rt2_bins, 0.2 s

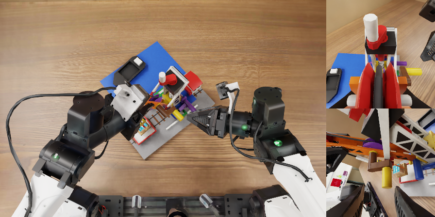R 227 -52 213, 26 92 -30, 40 -39 -83, 36. L 251 72 259, 60 -64 -48, -73 -68 -1, 27. Camera 29 21 890, 31 1 -95, -1 -100 -1

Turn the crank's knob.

0 129 133 126 127 128 129 155 128 128 128 128 128 128 193
